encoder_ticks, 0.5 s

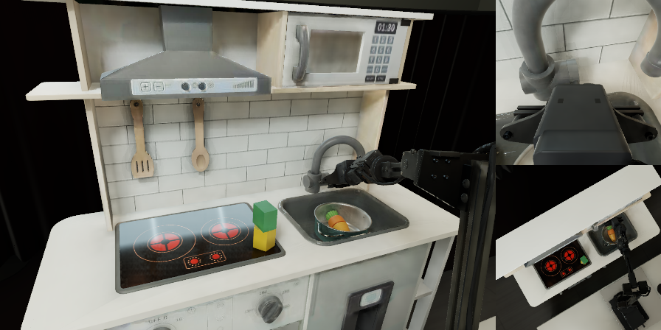R joints -26 15 10 44 13 -49, 431 -182 32, 80 -22 -55, -26 -97 1, 10. Camera -99 290 356, 84 -39 -39, -41 -91 3
1754,2214,2166,2546,2193,1486,10

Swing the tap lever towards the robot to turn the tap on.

1752,2220,2168,2532,2199,1500,25
